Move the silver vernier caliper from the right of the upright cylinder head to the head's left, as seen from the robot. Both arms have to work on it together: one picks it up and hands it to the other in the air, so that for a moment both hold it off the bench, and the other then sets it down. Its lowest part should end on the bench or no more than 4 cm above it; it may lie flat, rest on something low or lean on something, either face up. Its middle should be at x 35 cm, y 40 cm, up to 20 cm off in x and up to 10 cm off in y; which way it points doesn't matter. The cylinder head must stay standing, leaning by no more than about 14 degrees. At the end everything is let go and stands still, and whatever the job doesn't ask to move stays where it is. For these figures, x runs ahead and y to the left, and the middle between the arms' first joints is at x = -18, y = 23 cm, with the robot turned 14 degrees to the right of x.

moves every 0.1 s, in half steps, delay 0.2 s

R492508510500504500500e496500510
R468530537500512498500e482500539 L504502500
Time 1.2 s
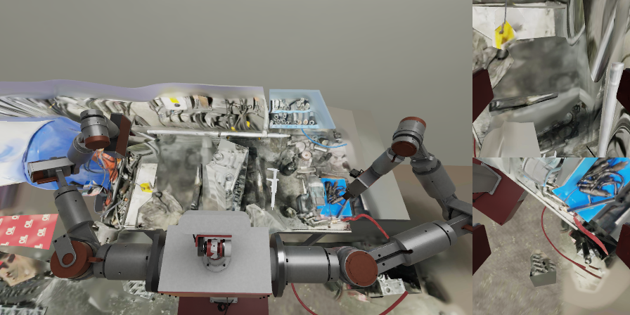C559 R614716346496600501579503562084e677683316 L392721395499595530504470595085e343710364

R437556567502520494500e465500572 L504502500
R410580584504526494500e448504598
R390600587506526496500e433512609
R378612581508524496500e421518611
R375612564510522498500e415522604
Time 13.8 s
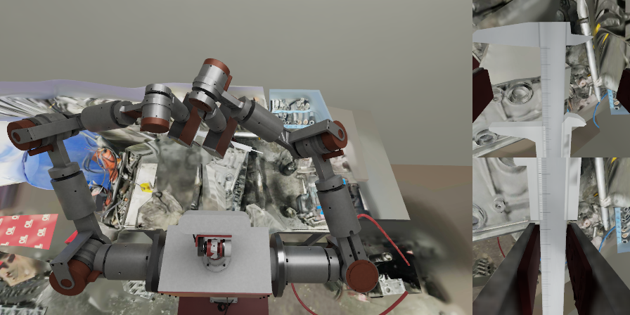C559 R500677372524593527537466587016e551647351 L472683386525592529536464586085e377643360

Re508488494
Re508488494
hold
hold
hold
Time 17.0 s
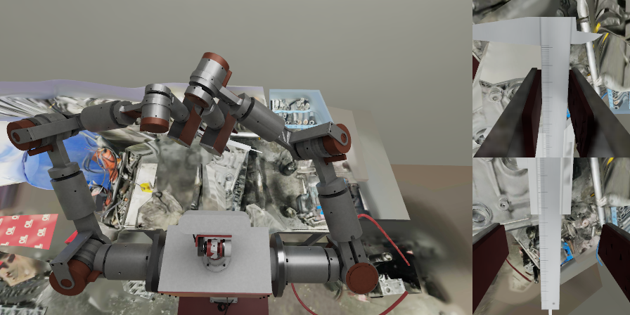C559 R498672370523593527537466586060e550641346 L472683386525592529536464586016e377643360

R492474494
R494482494
R498492496
hold
hold
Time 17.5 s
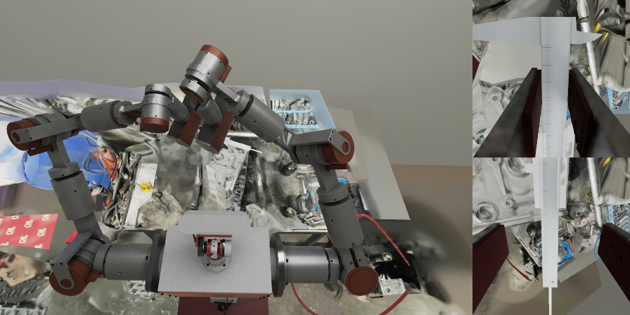C559 R497666369523593528537465586060e548636340 L472683386525592529536464586016e377643360

hold
L502498504e502500500
L503492516502502502490e510502502
L505484530504504504490e520504505
L504478544504504504490e528506507
L503476556504504506490e536508510
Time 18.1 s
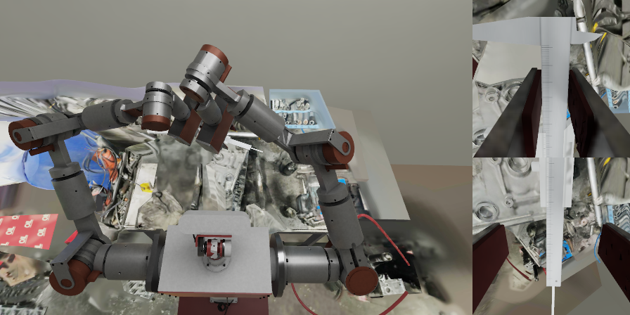C559 R497666369523593528537465586060e548636340 L473681389524592530538463585016e380643361

L499476564504504510490e546508510
L495480570503504512490e552512510
L489486572501504514490e554514510
L481492569497504516490e558516511
L473500565495504516490e560520509
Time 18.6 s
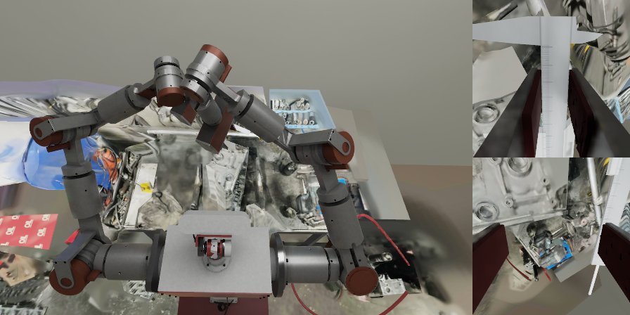C559 R497666369523593528537465586060e548636339 L472676405518593532545464581016e390645363

L467510557493504518490e562522509
L464518546489504520490e564522505
L460524536485504519490e564522503
L459530524483502517490e562524501
L457532512481502515490e556524501
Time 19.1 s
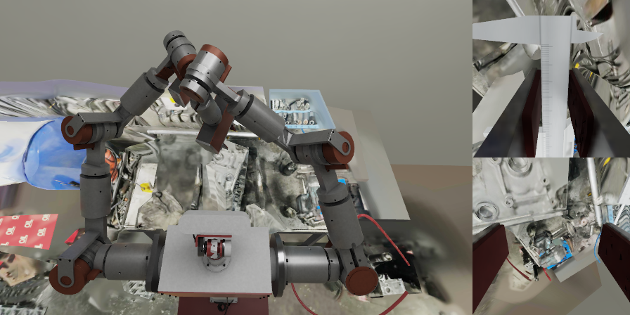C559 R497666369523593528537465586060e548636339 L463677420503597524555478581016e406650365

L460532500479504515490e552522498
L466532492479502513490e548520496
L472528489482502509490e540520496
L477522487486502507490e530518497
L484516489490500506490e520512499
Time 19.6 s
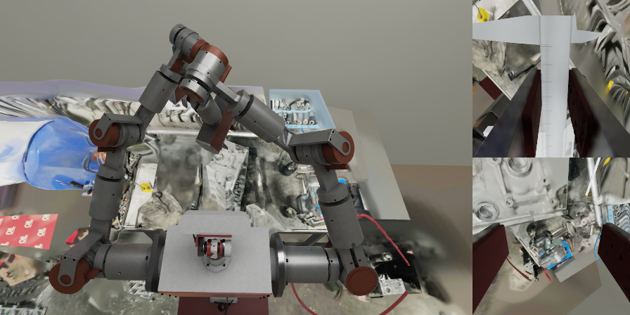C559 R497666369523593528537465586060e548636339 L452685422490599506559501581016e420656365

L492510494494500504490e512506499
L496504498e504502500
hold
hold
hold
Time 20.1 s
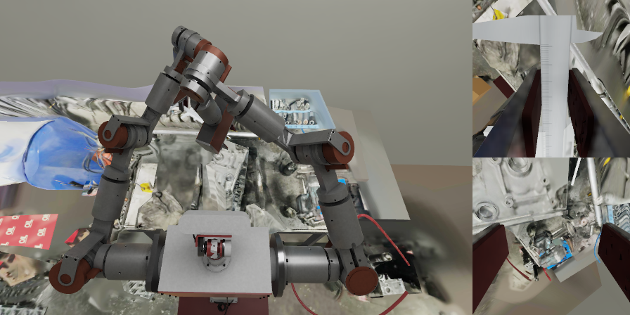C559 R497666369523593528537465586060e548636339 L449688420487599500559508580016e425659364

hold
L500498502500500498490e502500500
L500496506500502494490e504498498
L502494510499502488490e506496496
L499494516499502482490e508494492
L495496518499504478490e508494492
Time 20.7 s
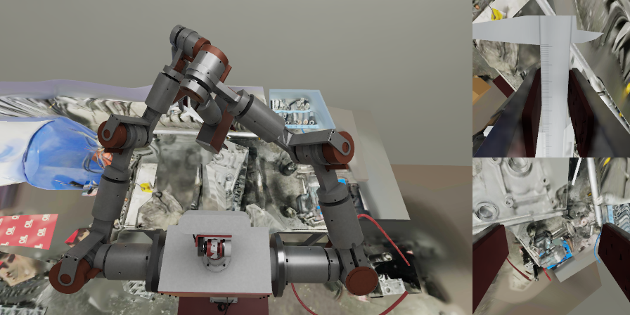C559 R497666369523593528537465586060e548636339 L449688421490599499560507579016e425658364

L491504518497506476490e514492491
L487512515495506476490e515490489
L486524507493506478490e504492494
L484540499489508477490e508492490
L483554487485508477490e509488488
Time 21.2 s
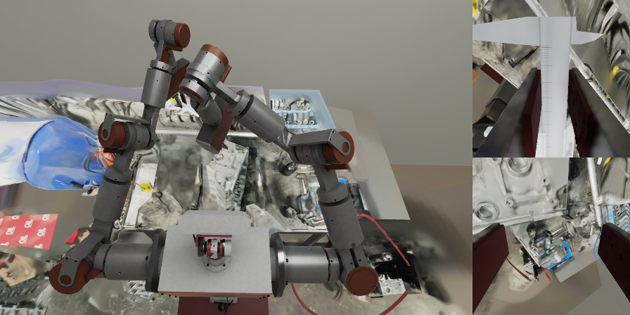C559 R497666369523593528537465586060e548636339 L447689425511599496565496576016e429656361

L485568471483512479490e513486485
L484580455481514483490e515486483
L489588437479518485490e515486483
L494590422477520487490e513488485
L494588408474522489490e511488484
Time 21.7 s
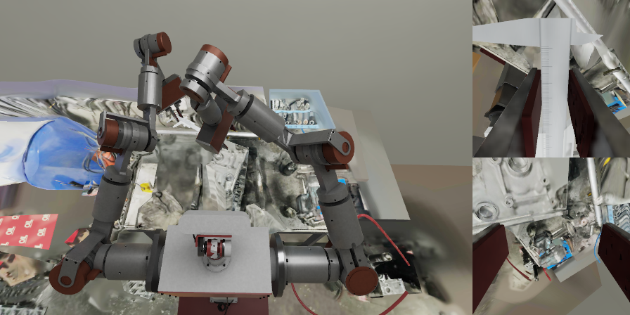C559 R497666369523593528537465586060e548636339 L442707418528593478573493568016e433653357

L497582398474524491490e511488486
L497572394474526491490e509490486
L497560396476526493490e507490488
L496548404478522493490e509490488
L496534420482518493490e506494490
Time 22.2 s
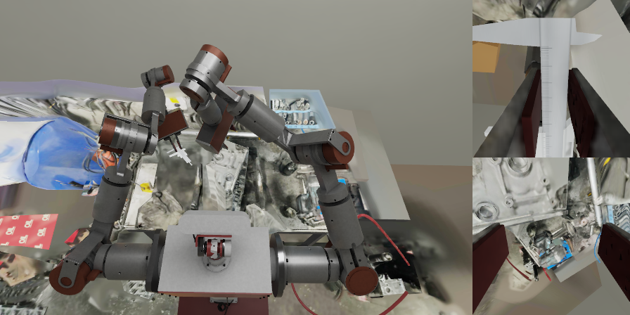C559 R497666369523593528537465586060e548636339 L441729392529582451587499550016e436650353

L497524440488514495490e504494492
L498512464494508498490e502494494
L499504486e502498498
L500500496
hold
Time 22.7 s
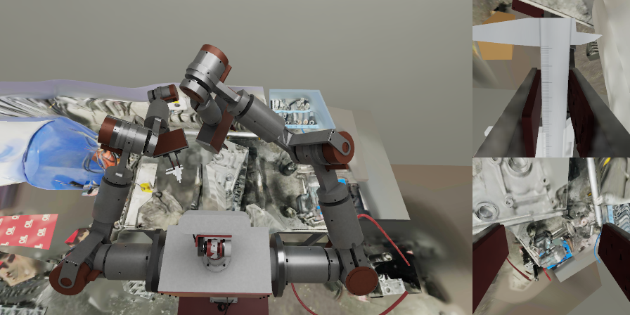C559 R497666369523593528537465586060e548636339 L441736376526575439592500539016e437648351

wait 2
L498506500e500502502
L496520506502498504490e498506504
L491538514508496506490e498506506
L487556521512496509490e496508508
L481572527512492511490e493514512
L477584531515490513490e493516516
L472592535519492515490e493516514
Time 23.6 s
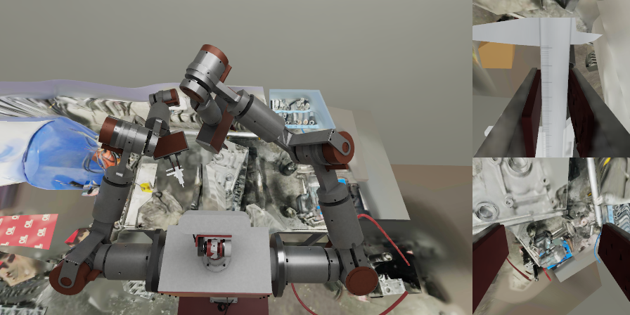C559 R497666369523593528537465586060e548636339 L438746380523580445591502542016e437650352

L468596539519492515490e491518516
L464600540521490515490e489522520
L460602540523490515490e489522518
L458598540523492517490e489524518
L456594540523494517490e489524518
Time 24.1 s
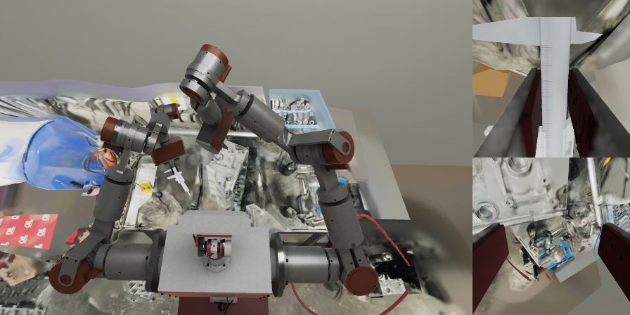C559 R497666369523593528537465586060e548636339 L430772391515592463586506551016e434654356

L458590538523494513490e489524518
L460582536523494513490e491524516
L462572534523496513490e491522514
L467564531522498511490e491520514
L471556527520498509490e491520512
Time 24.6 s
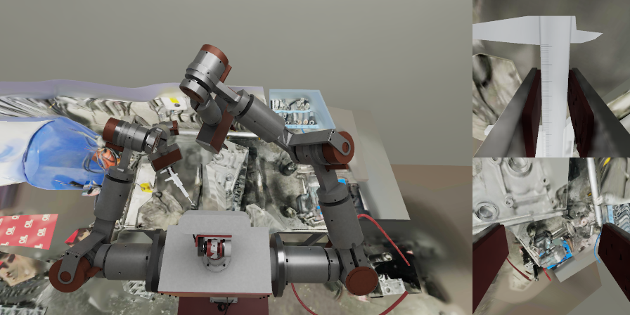C559 R497666369523593528537465586060e548636339 L418796402503599486581505558016e432661361

L475548523518498507490e492518510
L481538519516498507490e494514508
L487528515514500505490e496510506
L492520510510502502490e496508504
L494510504e498504502
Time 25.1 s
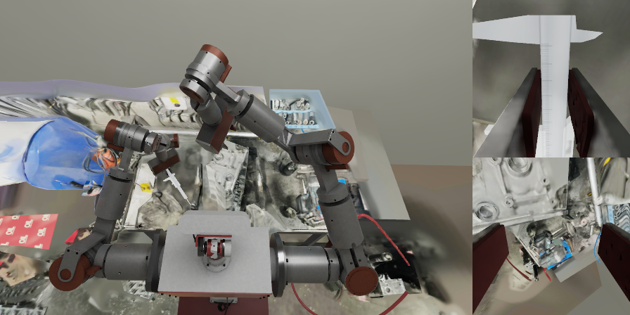C559 R497666369523593528537465586060e548636339 L410809410495600505580501560016e430665363

L498504500e500502500
hold
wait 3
L500512500
L500524500
L500522500e520524501
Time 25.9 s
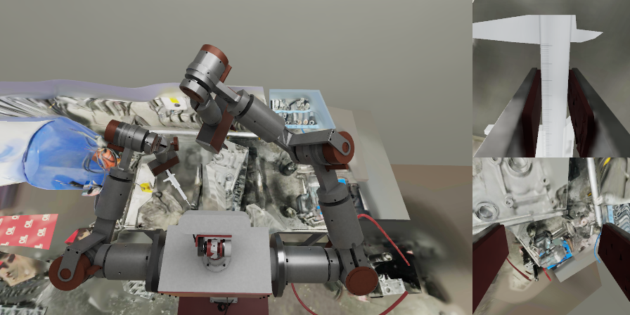C559 R497666369523593528537465586060e548636339 L410811410495600507580500560016e430667364

L500514500e522520497
L502512498
L500510498
L500508500
L500504500500500500523
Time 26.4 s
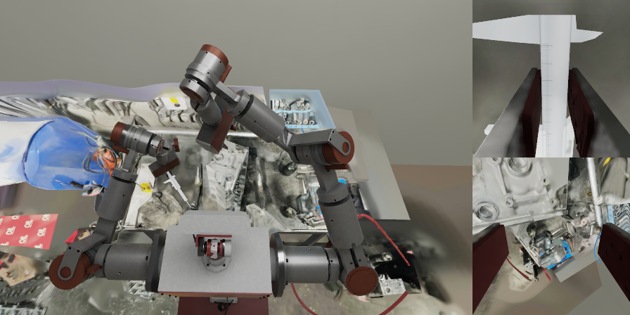C559 R497666369523593528537465586060e548636339 L410816410495600507580500560016e432671365

L500502500500500500523
L500500500500500500513
hold
hold
hold
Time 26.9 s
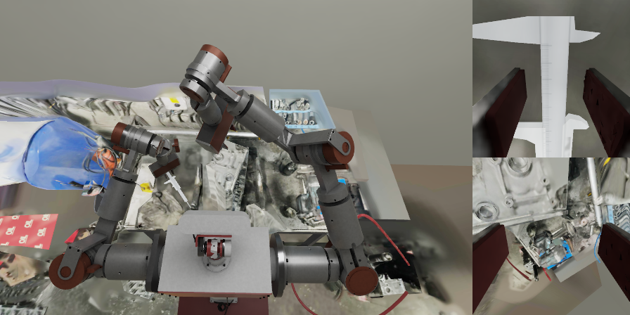C559 R497666369523593528537465586060e548636339 L410817410495600507580500560038e432672365

L500488500500500500506
L500476500500500500506
L500472502
L502472500502500500513e513480487
L502472496500500500513e515480487
L502472494
L502472494
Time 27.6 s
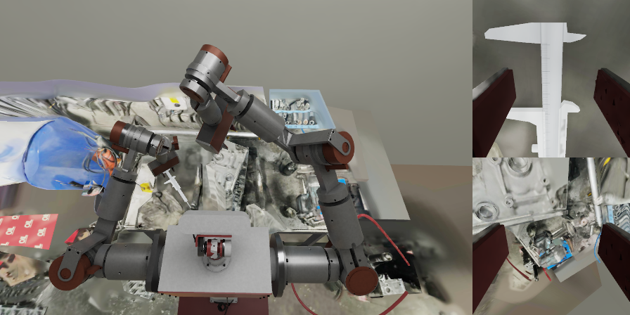C559 R497666369523593528537465586060e548636339 L410810410495600507580500560056e433667362

L504472496
L504472496
L502480496
L502482494502500500508
L504478492500500500508
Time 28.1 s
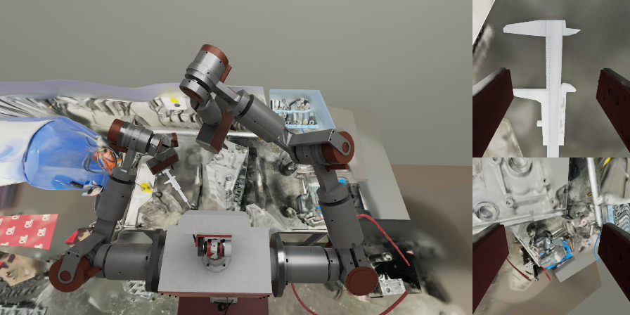C559 R497666369523593528537465586060e548636339 L411803409495600507580500560056e435661359

L506474492
L504474490
L504474490
L506474490
L504476490
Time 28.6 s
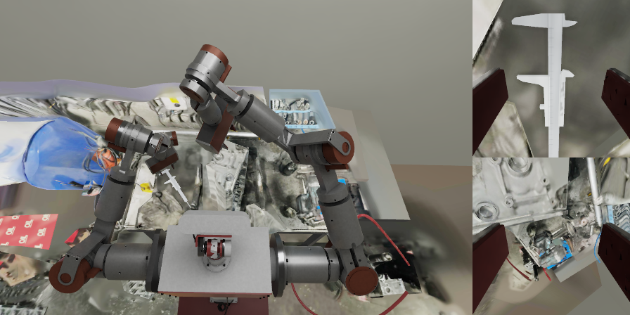C559 R497666369523593528537465586060e548636339 L412797407495600507580500560064e436657356

L502486496
hold
hold
hold
hold
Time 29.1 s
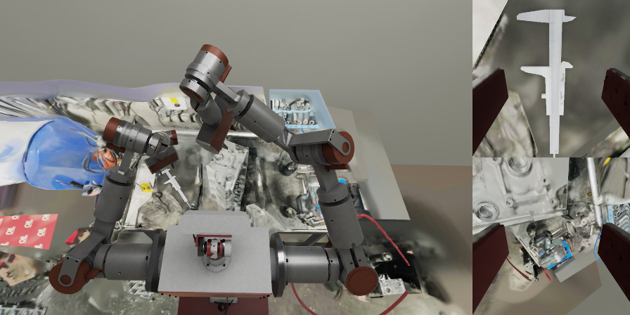C559 R497666369523593528537465586060e548636339 L412794405495600507580500560064e437653354

hold
hold
hold
hold
hold
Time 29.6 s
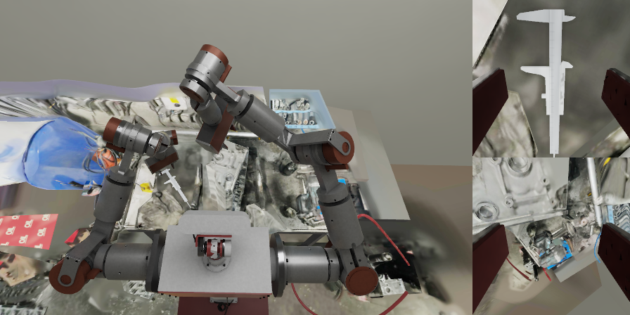C559 R497666369523593528537465586060e548636339 L413794405495600507580500560064e437653354

hold
hold
hold
hold
hold
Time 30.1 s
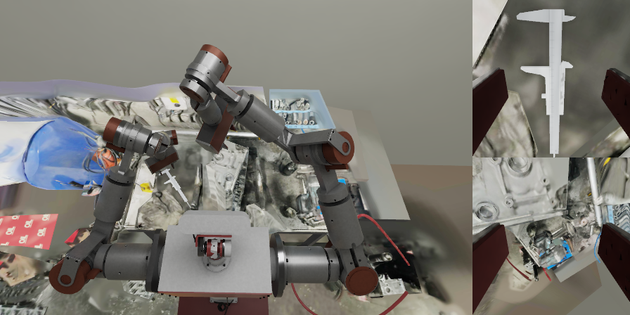C559 R497666369523593528537465586060e548636339 L413794405495600507580500560064e437653354

done
